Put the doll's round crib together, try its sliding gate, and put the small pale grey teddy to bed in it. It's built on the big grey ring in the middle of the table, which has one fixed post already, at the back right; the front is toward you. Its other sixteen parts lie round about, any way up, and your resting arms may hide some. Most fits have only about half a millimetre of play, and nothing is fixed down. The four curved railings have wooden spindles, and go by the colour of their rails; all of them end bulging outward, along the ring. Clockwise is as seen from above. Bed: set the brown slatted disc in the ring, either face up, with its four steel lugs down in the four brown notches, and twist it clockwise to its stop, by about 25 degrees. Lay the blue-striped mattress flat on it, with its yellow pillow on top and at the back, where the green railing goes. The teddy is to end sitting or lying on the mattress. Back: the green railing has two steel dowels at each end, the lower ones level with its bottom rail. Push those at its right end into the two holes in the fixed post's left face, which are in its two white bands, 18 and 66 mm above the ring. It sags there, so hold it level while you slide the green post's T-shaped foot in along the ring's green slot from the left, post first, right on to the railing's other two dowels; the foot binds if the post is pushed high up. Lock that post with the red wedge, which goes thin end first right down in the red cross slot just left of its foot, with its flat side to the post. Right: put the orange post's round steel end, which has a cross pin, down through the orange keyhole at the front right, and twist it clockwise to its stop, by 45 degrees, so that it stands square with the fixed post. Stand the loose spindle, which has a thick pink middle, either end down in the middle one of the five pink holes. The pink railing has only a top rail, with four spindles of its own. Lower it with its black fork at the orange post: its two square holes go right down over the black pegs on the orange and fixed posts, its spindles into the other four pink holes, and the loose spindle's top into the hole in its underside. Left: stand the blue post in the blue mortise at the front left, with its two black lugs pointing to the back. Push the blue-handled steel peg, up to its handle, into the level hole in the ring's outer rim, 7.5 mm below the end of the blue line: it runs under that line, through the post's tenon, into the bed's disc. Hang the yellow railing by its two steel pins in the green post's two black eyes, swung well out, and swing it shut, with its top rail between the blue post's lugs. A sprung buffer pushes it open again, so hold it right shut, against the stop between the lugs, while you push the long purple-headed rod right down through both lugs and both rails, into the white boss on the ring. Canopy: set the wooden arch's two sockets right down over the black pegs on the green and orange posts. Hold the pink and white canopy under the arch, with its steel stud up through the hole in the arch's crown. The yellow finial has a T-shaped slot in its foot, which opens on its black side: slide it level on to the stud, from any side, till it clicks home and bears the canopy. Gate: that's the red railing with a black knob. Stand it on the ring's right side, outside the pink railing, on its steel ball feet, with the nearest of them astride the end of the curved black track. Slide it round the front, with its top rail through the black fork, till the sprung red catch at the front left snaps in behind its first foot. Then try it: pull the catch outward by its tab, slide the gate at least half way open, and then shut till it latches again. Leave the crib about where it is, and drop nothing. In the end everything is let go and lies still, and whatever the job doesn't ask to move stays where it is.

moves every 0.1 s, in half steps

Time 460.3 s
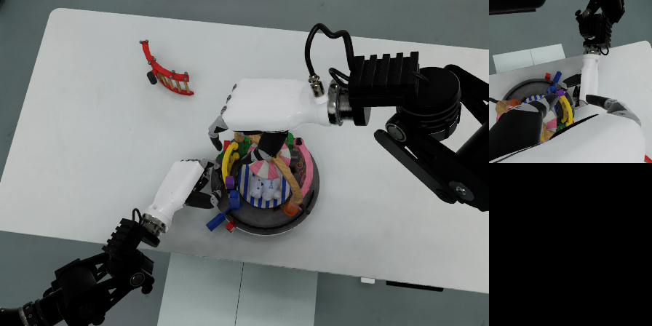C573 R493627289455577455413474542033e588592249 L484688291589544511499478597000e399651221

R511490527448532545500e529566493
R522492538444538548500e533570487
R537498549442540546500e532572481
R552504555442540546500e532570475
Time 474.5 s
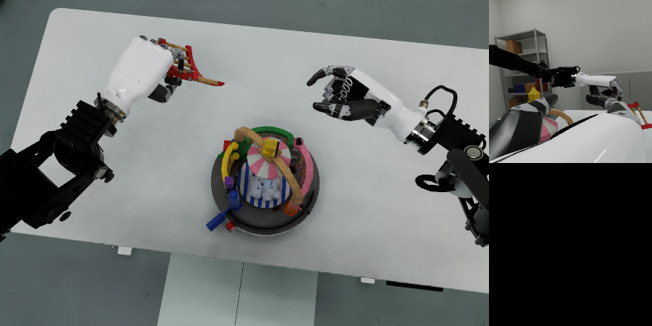C573 R527632317406469488486506599034e601624234 L463658336556577530533446578012e394625249

L519466470511504465492
L519464470513504465492
L521466470511506467492
L523466470511506465492
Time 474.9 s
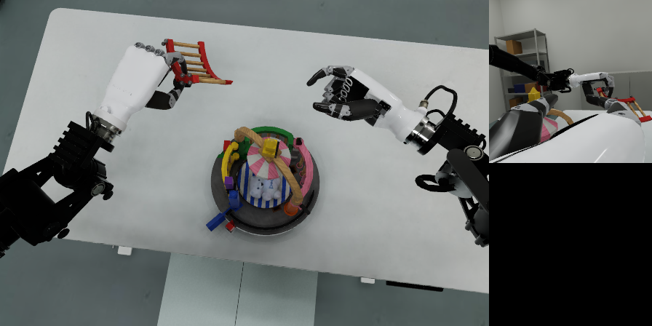C573 R527632317406469488486506599034e601624234 L467651331574558534520433572012e393630244

L523464470513504465492
L523466470511504465492
L525464469511506465492
L525462469513506465492e527556471
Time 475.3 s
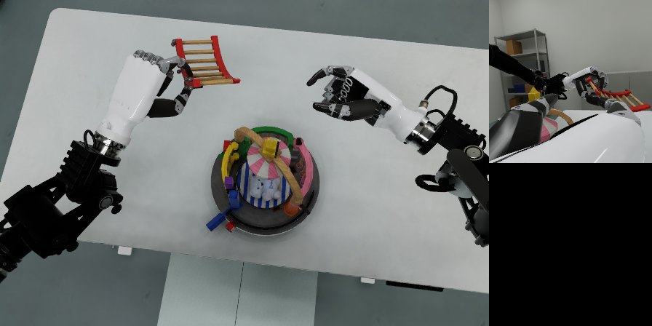C573 R527632317406469488486506599034e601624234 L472644326587535535505424565012e395637240

L525464469512504463492e537566466
L527476467508504463492
L527470469508504463492
L523460472512504463492e554554475
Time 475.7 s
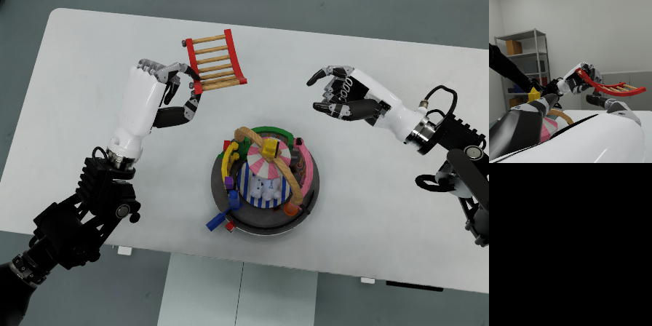C573 R527632317406469488486506599034e601624234 L477637320594509534487420558012e402647235

L523462472512504463492e563556470
L527472469508506463492
L518480482506504477492
L508490497503500492492e522512494
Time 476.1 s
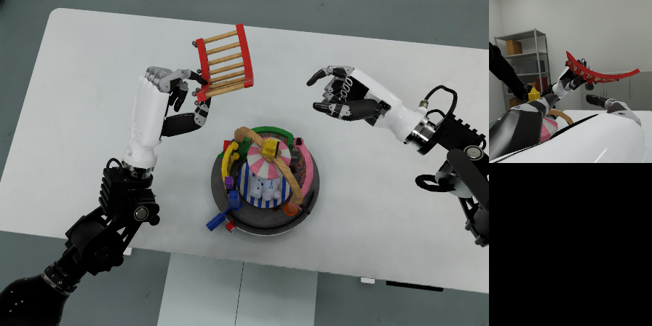C573 R527632317406469488486506599034e601624234 L481633316594489531473420554012e410654231

L500494502e510506495
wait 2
L500496500
L498496500
L500496500
R482504506e491504509
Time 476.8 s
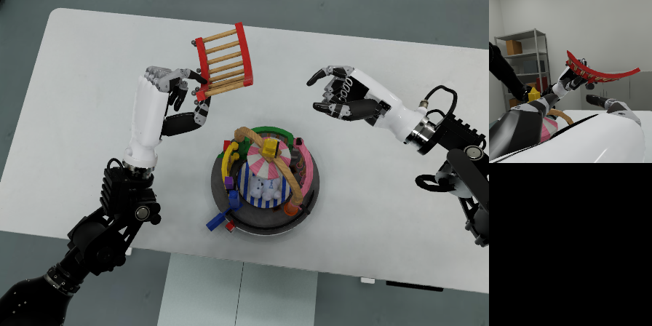C573 R526632318406469488486506599034e600625235 L481633316594489532473420554012e411655231

R438514522e467514531
R385524533e435526555
R348524531498496500500e414528565
R349518519e413524557
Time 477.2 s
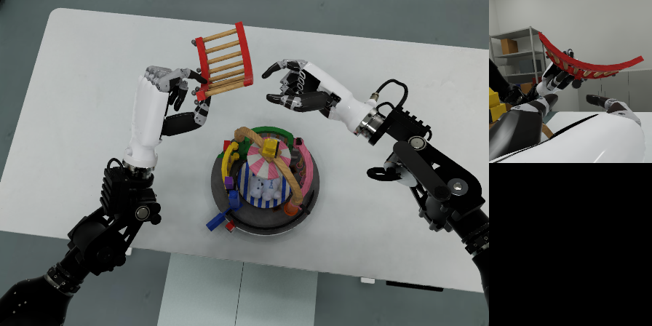C573 R508636323405470489487507599034e591628242 L481633316594489532472420554012e411655231

R392508509e435514536
R450504501e470506517
R488502501
hold
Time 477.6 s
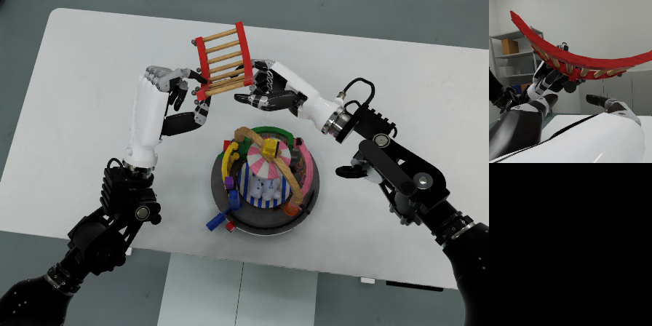C573 R495637324406469488485507599034e583630247 L481633316594489532472420554012e411655231

hold
hold
R490496499500498498492
R484494498500498498492
R482492498
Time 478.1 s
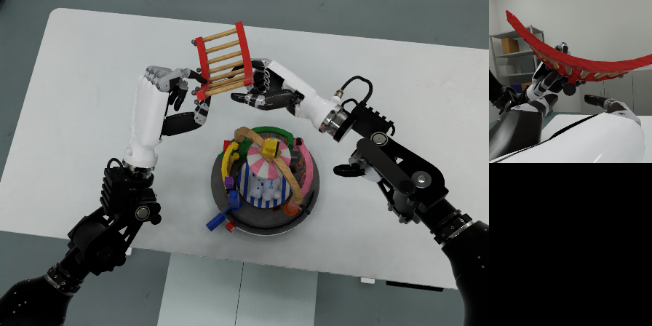C573 R493636324405470487485507599031e582630248 L481633316594489532472420554012e411655231

R486496497
R488496497
R486494497
R486494497
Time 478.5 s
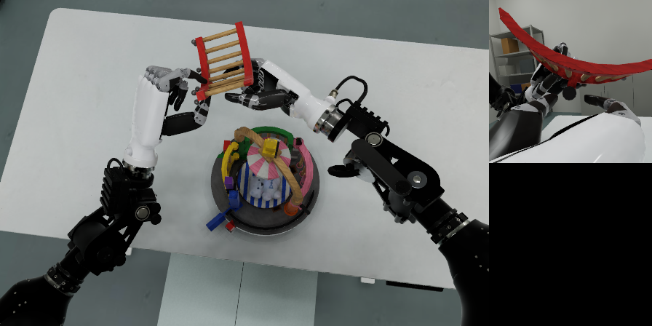C573 R491636324405470487484507599031e581630248 L481633316594489532472420554012e411655231

R488494499
R492496499
R496496500500500500471
R498498500500500500471
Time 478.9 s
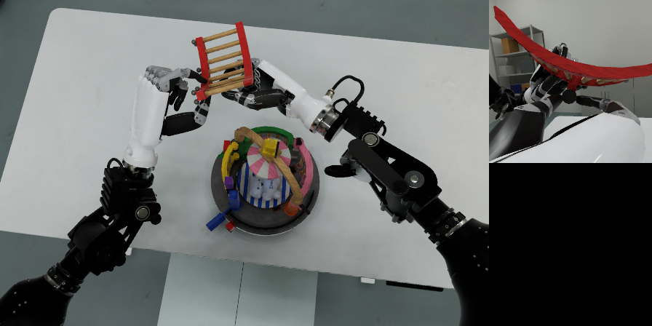C573 R489635324405470487484507598014e581630248 L481633316594489532472420554012e411655231

R498498500500500500489
R500498500500500500489
R500498500500500500489
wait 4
R500500500500500500520
R500500500500500500520
R500500500500500500514
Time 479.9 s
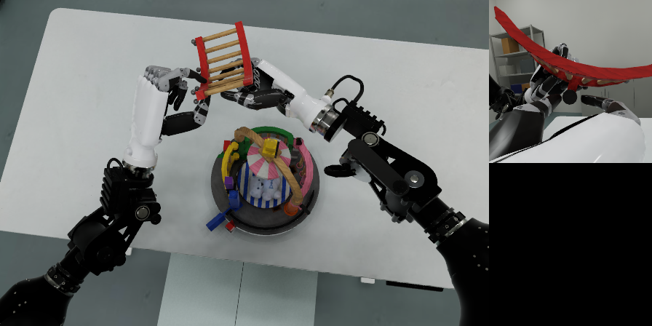C573 R489635324405470487484508598024e581629249 L481633316594488532472420554012e411655231

R500500500500500500505
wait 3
R500498500
R500494500
R500494500
